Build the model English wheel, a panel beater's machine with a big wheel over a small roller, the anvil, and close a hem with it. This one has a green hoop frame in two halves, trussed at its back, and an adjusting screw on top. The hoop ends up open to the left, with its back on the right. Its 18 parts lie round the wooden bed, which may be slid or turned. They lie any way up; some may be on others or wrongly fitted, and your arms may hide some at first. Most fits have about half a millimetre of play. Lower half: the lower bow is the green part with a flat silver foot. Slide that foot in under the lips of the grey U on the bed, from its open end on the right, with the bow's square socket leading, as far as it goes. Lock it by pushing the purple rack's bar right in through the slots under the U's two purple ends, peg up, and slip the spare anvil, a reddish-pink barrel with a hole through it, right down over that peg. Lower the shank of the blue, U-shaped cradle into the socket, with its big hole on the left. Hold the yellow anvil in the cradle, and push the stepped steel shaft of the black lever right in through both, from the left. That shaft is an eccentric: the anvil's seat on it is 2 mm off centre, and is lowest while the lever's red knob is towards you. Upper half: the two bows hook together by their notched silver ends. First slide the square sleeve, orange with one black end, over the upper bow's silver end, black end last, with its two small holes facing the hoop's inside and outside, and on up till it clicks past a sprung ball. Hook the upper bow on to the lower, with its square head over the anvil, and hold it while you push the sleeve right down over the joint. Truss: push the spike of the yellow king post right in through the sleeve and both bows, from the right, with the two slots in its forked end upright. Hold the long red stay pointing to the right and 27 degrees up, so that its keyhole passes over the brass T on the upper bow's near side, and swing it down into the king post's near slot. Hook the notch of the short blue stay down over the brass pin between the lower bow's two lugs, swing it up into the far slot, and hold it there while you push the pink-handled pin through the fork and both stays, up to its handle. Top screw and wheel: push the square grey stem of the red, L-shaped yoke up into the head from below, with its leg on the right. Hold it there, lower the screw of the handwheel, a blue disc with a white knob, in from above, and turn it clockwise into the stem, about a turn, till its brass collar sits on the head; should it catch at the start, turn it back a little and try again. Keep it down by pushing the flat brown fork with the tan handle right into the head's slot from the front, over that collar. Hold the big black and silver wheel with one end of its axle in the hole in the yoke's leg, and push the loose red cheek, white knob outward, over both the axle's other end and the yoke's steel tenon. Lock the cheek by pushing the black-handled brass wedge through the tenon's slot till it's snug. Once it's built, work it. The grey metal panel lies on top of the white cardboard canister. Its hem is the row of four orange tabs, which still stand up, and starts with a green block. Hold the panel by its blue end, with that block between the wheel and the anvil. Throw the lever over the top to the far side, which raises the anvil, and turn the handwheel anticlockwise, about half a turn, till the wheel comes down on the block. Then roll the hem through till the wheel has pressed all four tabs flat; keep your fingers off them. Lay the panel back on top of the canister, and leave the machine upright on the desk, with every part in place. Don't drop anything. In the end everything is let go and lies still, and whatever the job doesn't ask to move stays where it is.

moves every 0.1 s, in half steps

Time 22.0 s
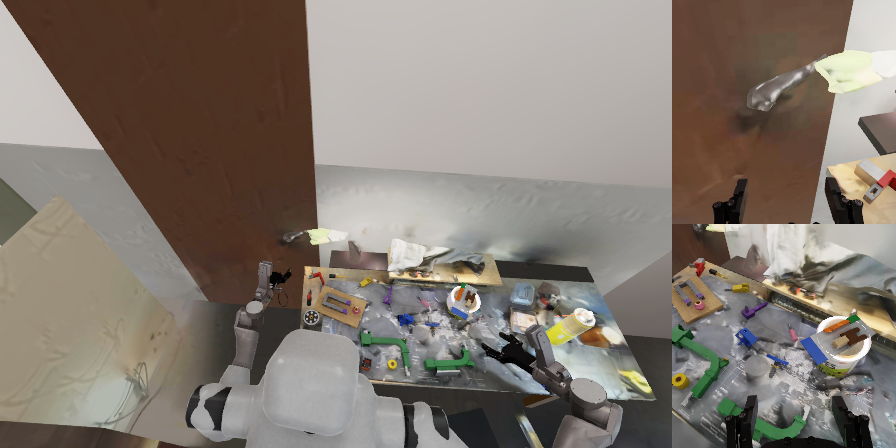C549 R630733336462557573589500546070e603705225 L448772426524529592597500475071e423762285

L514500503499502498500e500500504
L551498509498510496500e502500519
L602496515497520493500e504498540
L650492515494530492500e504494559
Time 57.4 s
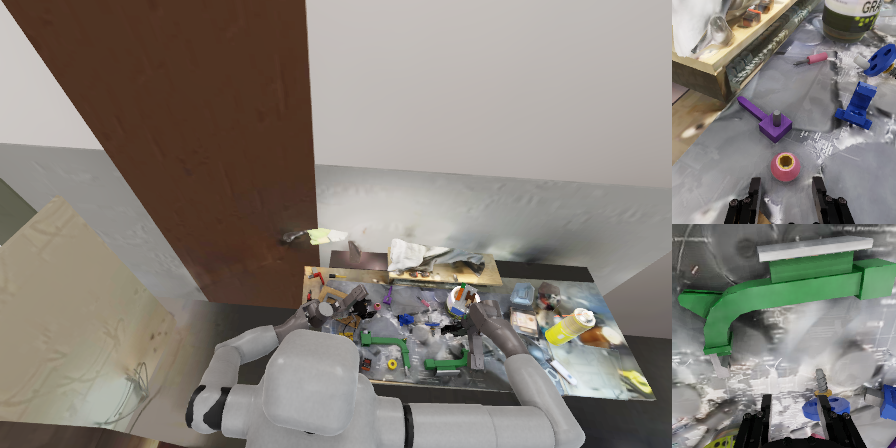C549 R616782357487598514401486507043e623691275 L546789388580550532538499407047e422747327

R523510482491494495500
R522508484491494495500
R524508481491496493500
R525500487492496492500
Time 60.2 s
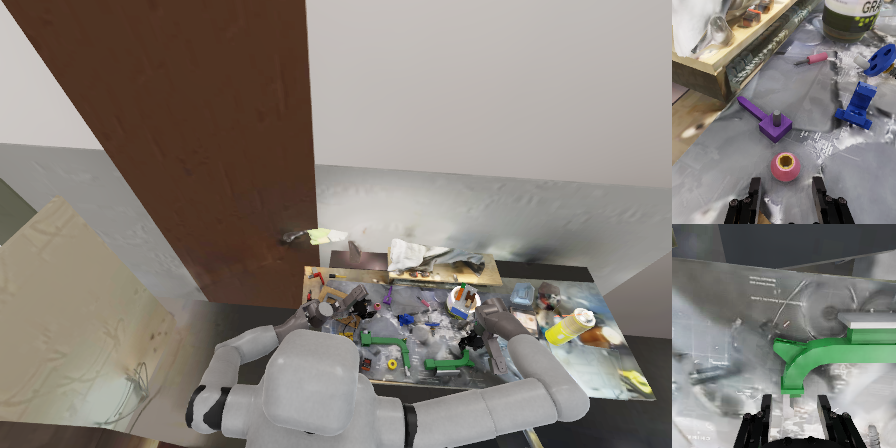C549 R632784344500600492400500497043e620674286 L546789388580550532538499407047e422747327

hold
R502512499
R503524497
R502522495
R500522496499500498500
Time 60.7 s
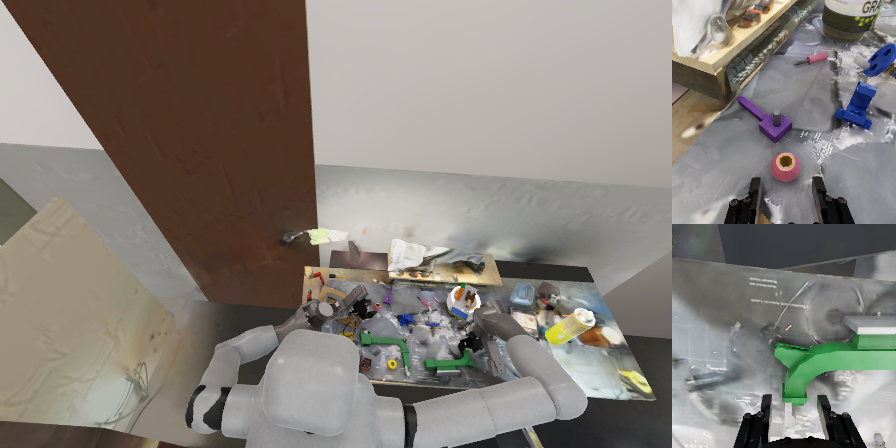C549 R632788344501600492400500497043e620675288 L546789388580550532538499407047e422747327

R499526498e495500519
R498522496e494498518
R503522492
R502526495
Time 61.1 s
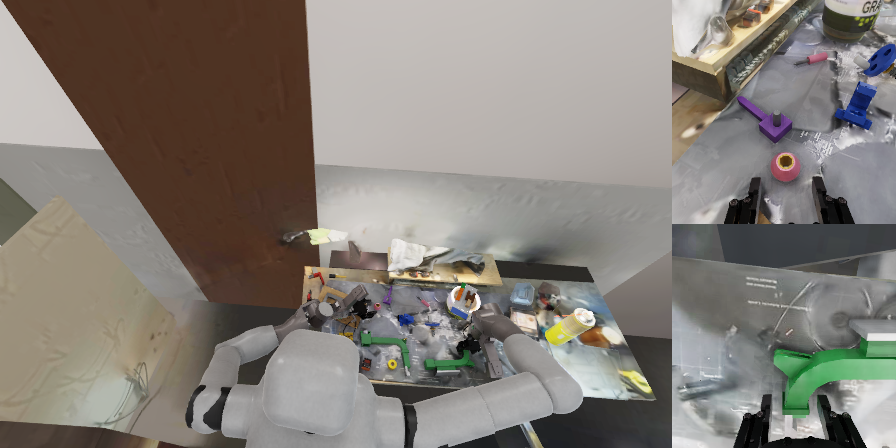C549 R632792343501600492400501497043e620675290 L546789388580550532538499407047e422747327

R500522496
R501510497498500501491
R500502500498500501491
R501502502500500500486
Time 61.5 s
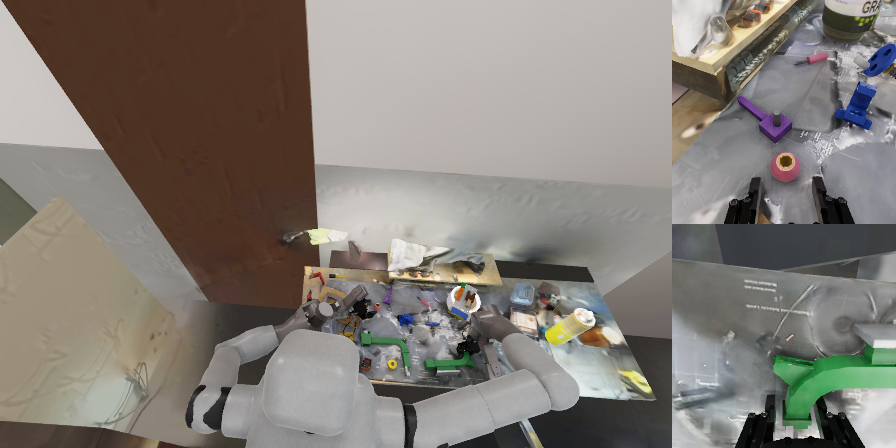C549 R632794343501600492400500497034e619676292 L546789388580550532538499407047e422747327

R499502503500500500490
R499502503500500500480
R501500502500500500484e504506494
R500500500500500500487e503506492
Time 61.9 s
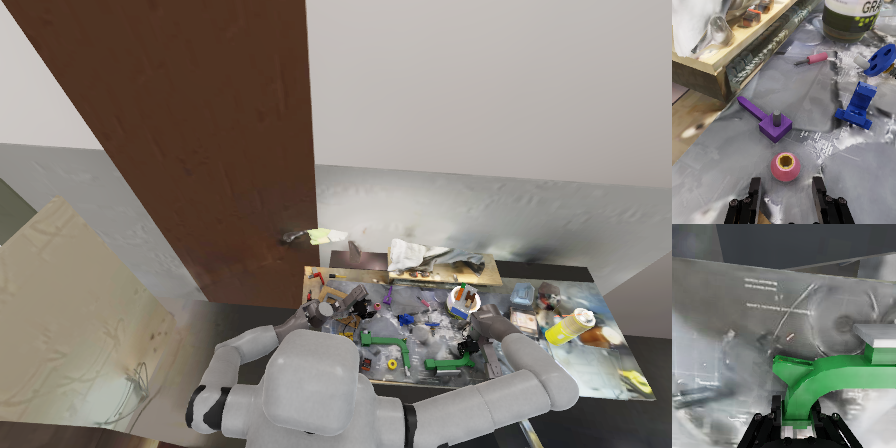C549 R632794343501600491400500497025e620676291 L546789388580550532538499407047e422747327

R500500500500500500487
R498500501500500500487
R498496501
R498492501
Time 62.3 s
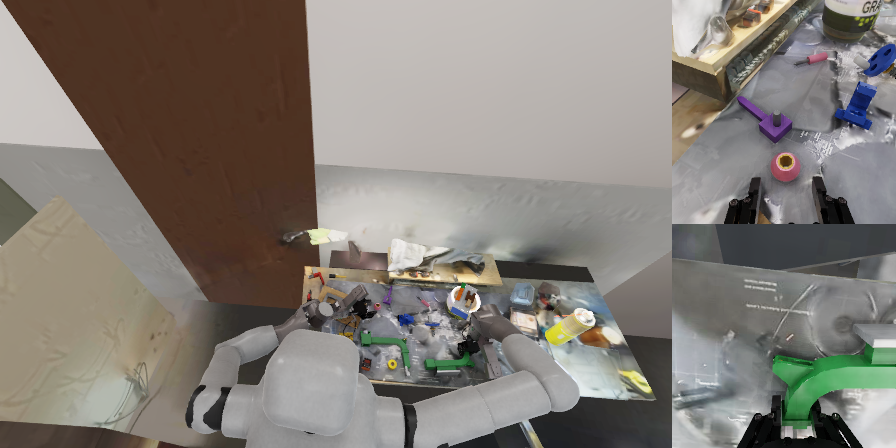C549 R632794343501600491400501497025e620676291 L546789388580550532538499407047e422747327

R500476500
R500462500
R498456505
R497454508
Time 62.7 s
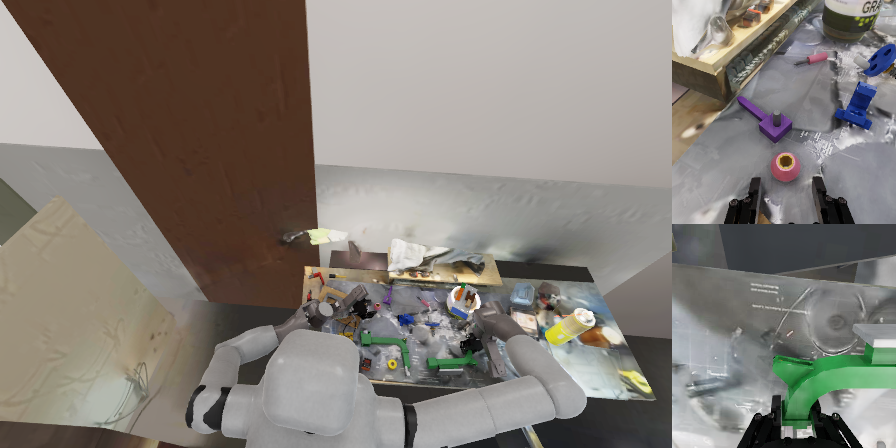C549 R632787342501600491400501497025e620674288 L546789388580550532538499407047e422747327

R498454505
R498454505e492466492
R500454504e490460496
R502452504
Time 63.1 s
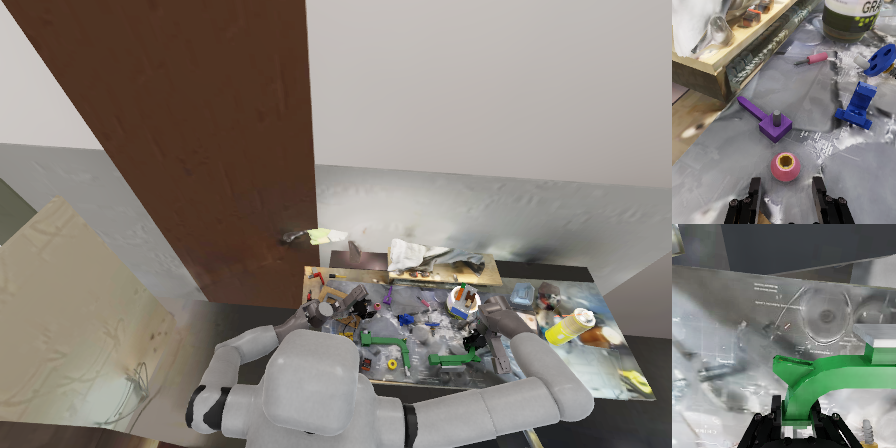C549 R632778343500600491400500497025e619669286 L546789388580550532538499407047e422747327

R501472502
R500490504
hold
hold
R502490506510494502490 L495496498
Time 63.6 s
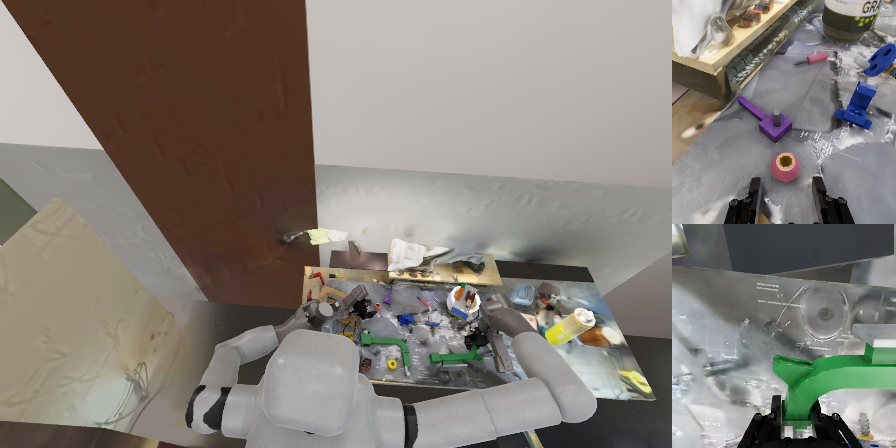C549 R632776343501600492400500496025e619667284 L546789388580550532538499407047e422747327

R507484510518488507490 L489492494
R507478510524488510490 L485490496
R509472511526488511490 L485490496
R507476510521490508490 L490492498
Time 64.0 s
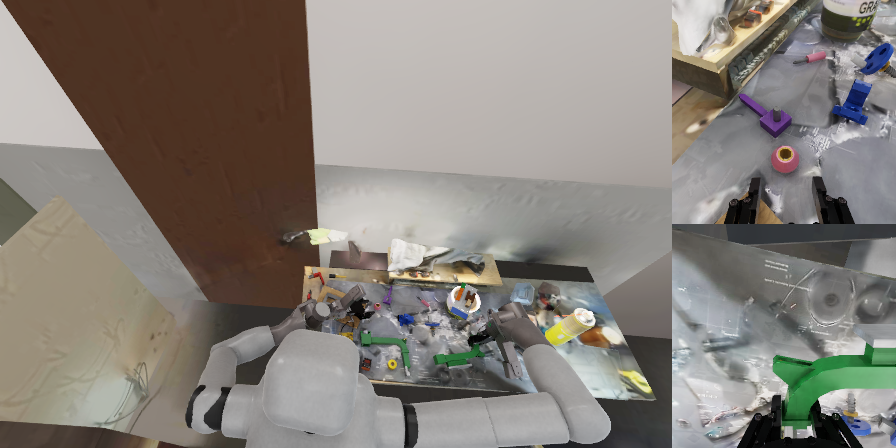C549 R634772345494599508401495486025e619665276 L543787387580550532537499407047e419746326

R506482508514494503490 L492486492499502498500
R499486507512494503490e504512468 L491478489498504496500
R498488505513492505490e506516467 L488474488498504494500
R494488511514494507490 L488474488498504494500
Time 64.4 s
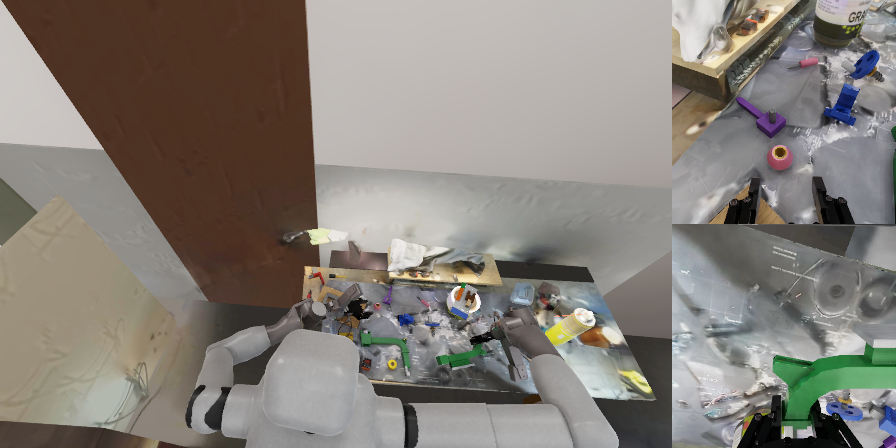C549 R634770346490598517402493481025e619666271 L541783385583548530535497406047e416746326

R498486510513494505490 L490476487498506494500
R500490504508496503490 L493482490
R499492503508496503490e503512481 L493480494
R496492506509496505490e504514479 L492474491498504496500
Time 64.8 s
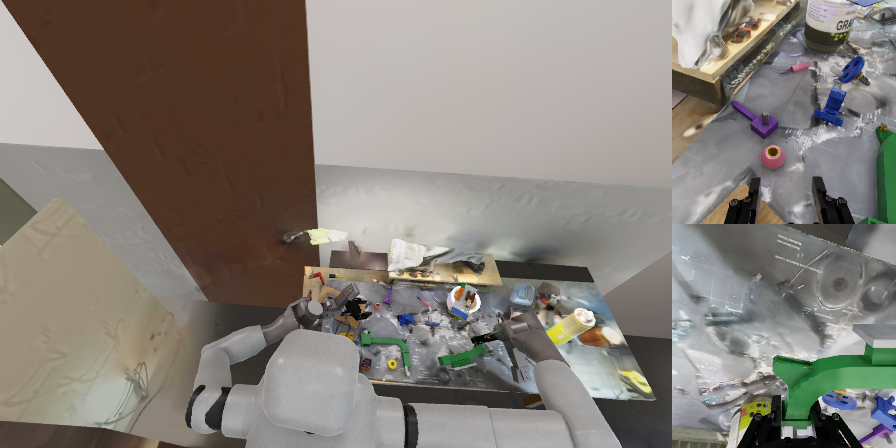C549 R634768347487597523403492477025e619666268 L540779383584547526532495406047e413745325

R493492509510496504490 L487472490499504494500
R497490508510496504490 L486472493500504496500
R498492505509496505490 L489472489498506496500
R498492505508496503490 L490472491498504496500
